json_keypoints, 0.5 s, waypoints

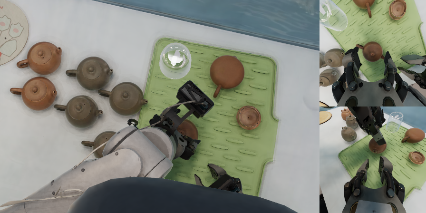R 266 -59 65, 61 70 -38, 75 -66 0, 29. L 345 4 80, 42 -27 -87, -53 -85 0, 68. Camera 179 18 1012, 22 5 -97, 22 -98 0
{"right": {"points": [193.4, -142.1, 111.2, 248.0, -42.6, 65.4, 284.8, -74.8, 65.4]}, "left": {"points": [294.2, 36.4, 183.8, 321.9, -32.9, 80.1, 368.4, 41.6, 80.0]}}

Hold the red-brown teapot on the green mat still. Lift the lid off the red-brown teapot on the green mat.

{"right": {"points": [228.7, -107.1, 86.3, 283.7, -7.8, 40.6, 319.9, -39.4, 40.7]}, "left": {"points": [296.2, 37.9, 170.0, 335.6, -13.2, 66.5, 359.1, 24.3, 66.4]}}
